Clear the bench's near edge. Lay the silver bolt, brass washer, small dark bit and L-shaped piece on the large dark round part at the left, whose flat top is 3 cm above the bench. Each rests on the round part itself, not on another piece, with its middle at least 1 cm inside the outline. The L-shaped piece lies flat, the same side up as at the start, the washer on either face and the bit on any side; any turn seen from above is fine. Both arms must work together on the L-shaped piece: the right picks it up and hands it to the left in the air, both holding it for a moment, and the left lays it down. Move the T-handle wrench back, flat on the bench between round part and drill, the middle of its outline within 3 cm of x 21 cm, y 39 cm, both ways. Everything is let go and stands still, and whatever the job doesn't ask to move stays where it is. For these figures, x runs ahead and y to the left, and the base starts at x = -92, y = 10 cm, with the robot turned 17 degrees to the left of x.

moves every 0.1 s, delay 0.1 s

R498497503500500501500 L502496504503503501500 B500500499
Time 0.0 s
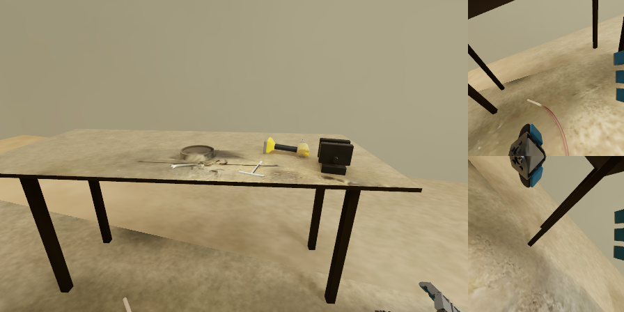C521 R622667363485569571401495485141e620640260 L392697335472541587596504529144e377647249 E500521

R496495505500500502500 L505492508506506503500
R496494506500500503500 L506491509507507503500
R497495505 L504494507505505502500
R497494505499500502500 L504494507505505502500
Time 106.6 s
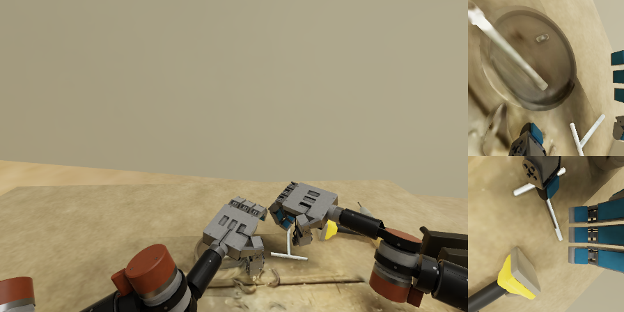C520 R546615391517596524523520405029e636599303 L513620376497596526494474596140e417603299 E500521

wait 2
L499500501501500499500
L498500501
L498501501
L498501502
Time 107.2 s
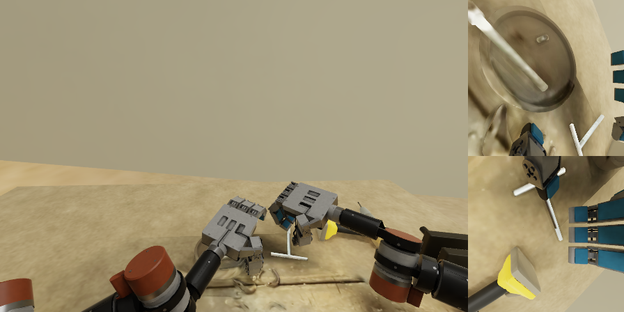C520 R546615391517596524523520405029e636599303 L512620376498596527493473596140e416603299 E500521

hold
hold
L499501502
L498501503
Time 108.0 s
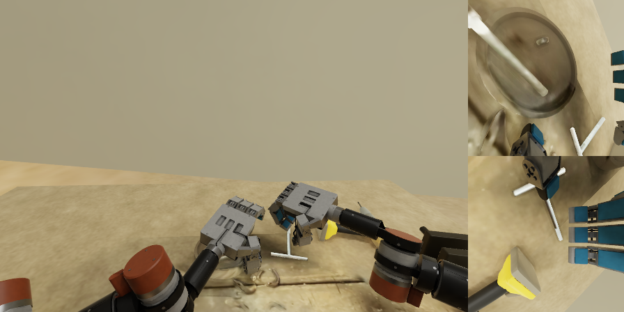C520 R546615391517596524523520405029e636599303 L511620378498596527493473596140e415604299 E500521

L499502501
L499502502
L499503502
L499502501
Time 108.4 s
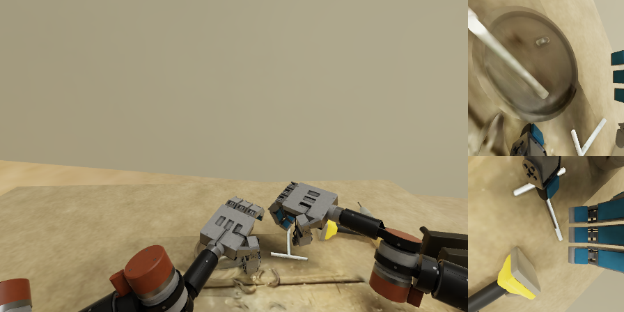C520 R546615391517596524523520405029e636599303 L511621378498596527493473596140e415604299 E500521

L500501500
L500502500
L500502501
L500500500
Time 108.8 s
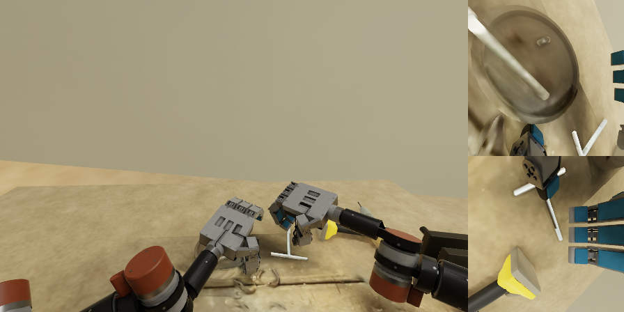C520 R546615391517596524523520405029e636599303 L510622379498596527493473596140e415604299 E500521

L500500500
hold
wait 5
R499497499e501499501
R496488498501498503500e502499500
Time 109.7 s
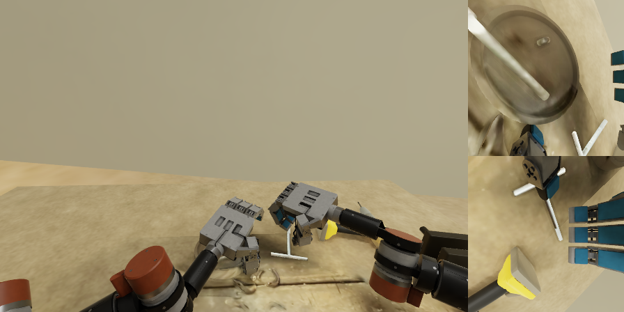C520 R546615391517596524523520405029e636599303 L510622379498596527493473596140e415604299 E500521

R493477497503495507500e503500499
R493469495504493509500e504501499
R493465491504491509500e505501498
R494463485504489509500e506501498
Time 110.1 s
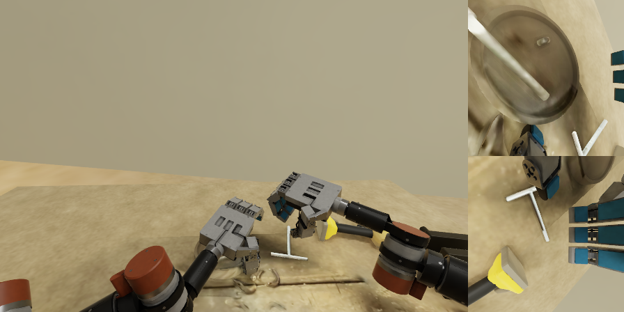C520 R543604388504596529529527408030e637599303 L510622379498596527493473596140e415604299 E500521

R498465480503487508500e506503497
R503473475501486506500e506503497
R507482472499487502500e506502497
R511491471497487499500e506502497
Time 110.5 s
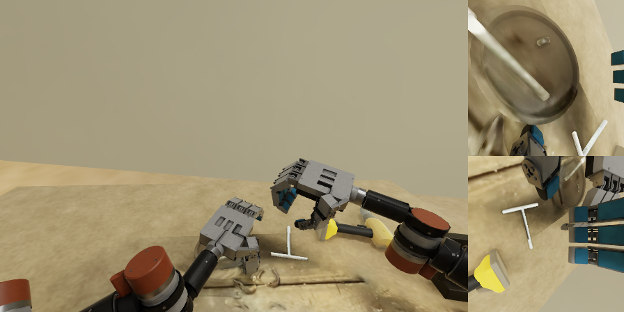C520 R542591378488595530544532416030e640599302 L510622379498596527493473596140e415604299 E500521

R516500471495488497500e506502497
R520508472492490495500e507503497
R524514475491492494500e506503497
R525517477490494493500e505503497
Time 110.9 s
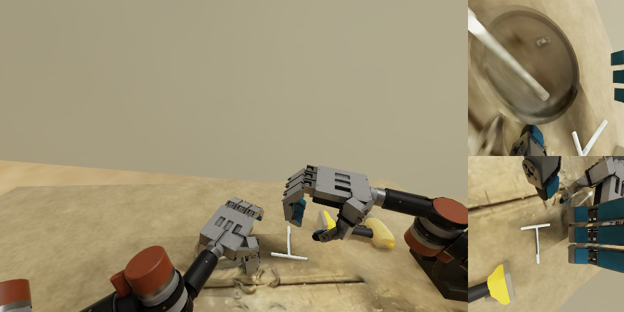C520 R549592365489598517560521423030e642599301 L510622379498596527493473596140e415604299 E500521

R524518480490496492500e504502498
R521515485491497493500e503501499
R516511490493498496500e502501499
R509506494496500498500e502501499
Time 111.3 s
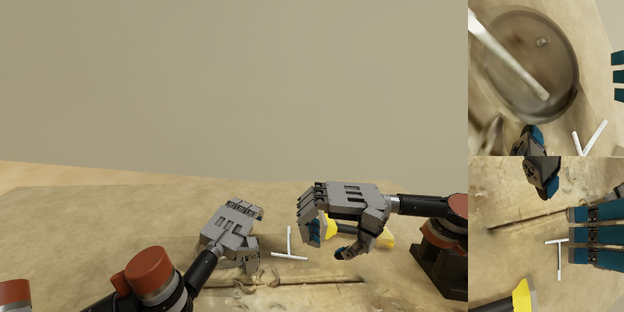C520 R559599357498600503566503425030e644600300 L510622379498596527493473596140e415604299 E500521

R503503498e501501499
hold
hold
hold
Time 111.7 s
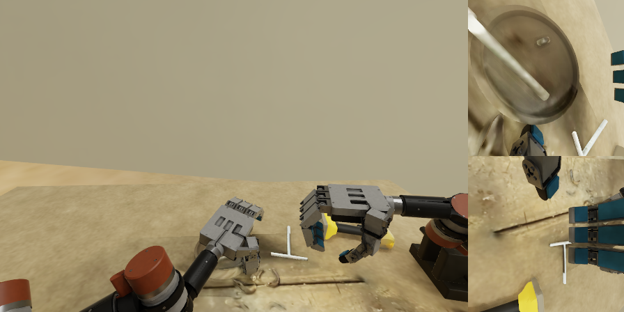C520 R560600356500600500566500425030e645600300 L510622379498596527493473596140e415604299 E500521

hold
L500492500
L500483500
L502488498501501500500
L504496496502502501500
L504500496502502501500
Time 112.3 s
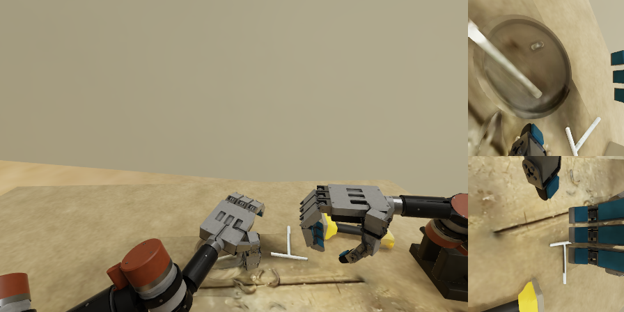C520 R560600356500600500566500425030e645600300 L511617378497596528494472596140e415602300 E500521

L504500497502502501500
L504500496502502501500
L504500497502502500500
L503500497
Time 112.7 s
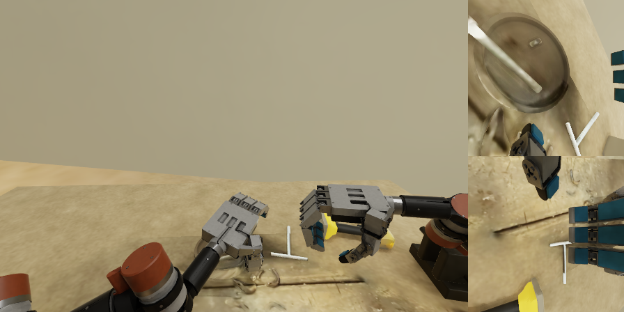C520 R560600356500600500566500425030e645600300 L513617377497595531498469595140e415602300 E500521

L502500497501501501500
L503500497502502501500
L502500498
L501501498
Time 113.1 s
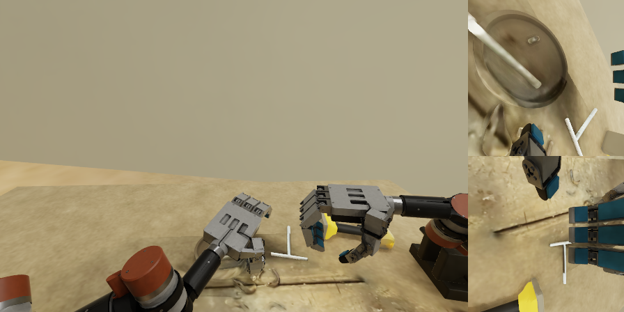C520 R560600356500600500566500425030e645600300 L514617375497594533500467594140e414603300 E500521

L502500498501501500500
L502500499
L501500499501501501500
L502500498
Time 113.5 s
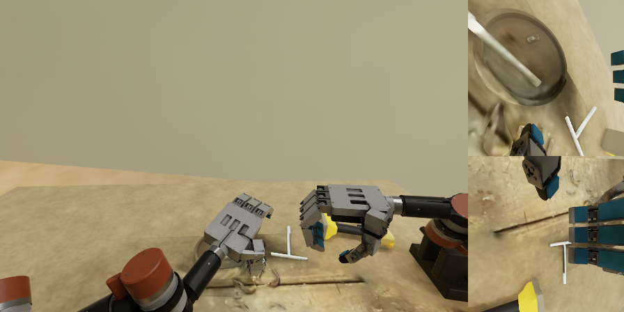C520 R560600356500600500566500425030e645600300 L514617375497594534501466594140e414603300 E500521

L502500498
L502500498501501500500
L501500499
L501501499501501501500
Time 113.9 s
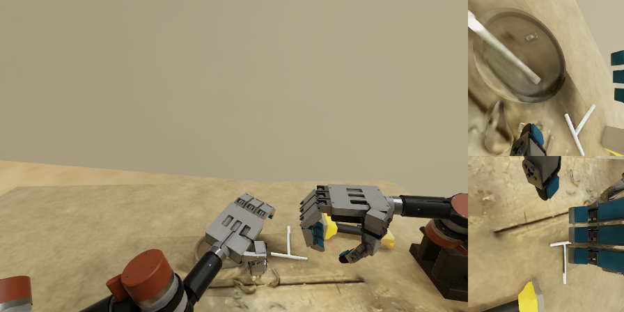C520 R560600356500600500566500425030e645600300 L515616374498594535502465594140e415603300 E500521

L502501498
L501500498
hold
hold
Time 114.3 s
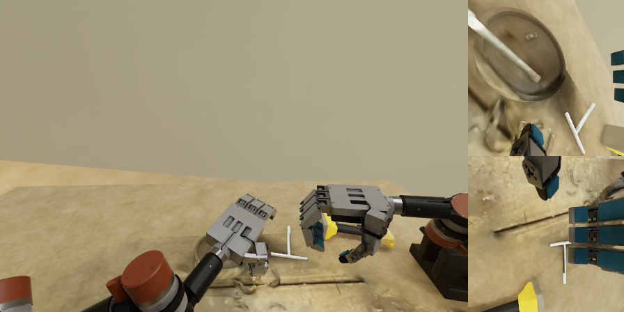C520 R560600356500600500566500425030e645600300 L516616373497593536503464593140e415603300 E500521

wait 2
L500502501500500502500
L499502501499499504500
L499501500498498505500
L500501500498498505500
